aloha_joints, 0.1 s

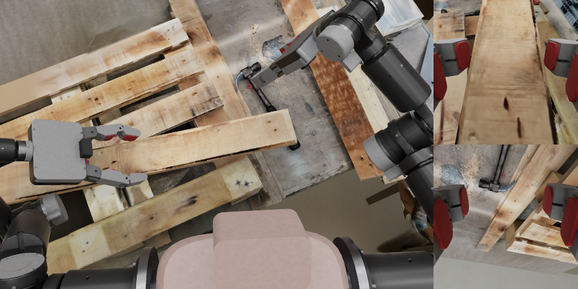R joints -10 108 -135 40 45 -88 -1, 575 -125 232, 26 27 -93, -70 71 2, 106. L joints -119 -72 72 -121 -89 125 30, 333 247 226, 10 -79 -61, -99 -13 1, 94. Camera 34 49 1213, 31 -1 -95, -5 -100 -1
[-2.073, -1.250, 1.260, -2.112, -1.556, 2.182, 0.528, 0.88, -0.169, 1.878, -2.357, 0.700, 0.792, -1.544, -0.011, 1.00]

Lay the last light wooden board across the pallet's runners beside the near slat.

[-1.910, -1.167, 1.051, -2.111, -1.625, 2.193, 0.613, 0.42, -0.169, 1.878, -2.357, 0.700, 0.792, -1.544, -0.011, 1.00]
